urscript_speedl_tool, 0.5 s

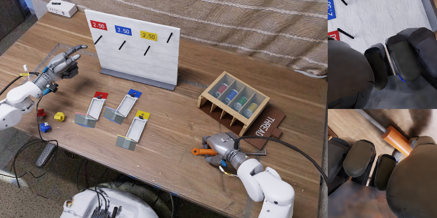R 155 890 390, -34 93 13, -4 12 -99, 18, tips -12 -154 232, -9 -176 232, 4 -138 136, 28 -137 128, 37 -151 114. L -314 728 726, 98 -16 8, 1 47 89, 95, tips -67 117 222, -70 226 219, -24 140 125, -1 144 121, 16 150 113. Camera 901, 0 84 55, 100 0 0

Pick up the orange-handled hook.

speedl(in_tool([-0.001, -0.001, 0.001, 0.00, 0.00, 0.00]), a=5) # right
rq_move(255) # right
set_thumb([0.000, 0.000, 0.000]) # right
set_index([0.000, 0.000, 0.000]) # right
set_middle([0.000, 0.000, 0.000]) # right
set_ring([0.000, 0.000, 0.000]) # right
set_little([0.000, 0.000, 0.000]) # right
speedl(in_tool([0.000, 0.000, 0.000, 0.00, 0.00, 0.00]), a=5) # left
rq_move(0) # left
set_thumb([0.000, 0.000, 0.000]) # left
set_index([0.000, 0.000, 0.000]) # left
set_middle([0.000, 0.000, 0.000]) # left
set_ring([0.000, 0.000, 0.000]) # left
set_little([0.000, 0.000, 0.000]) # left
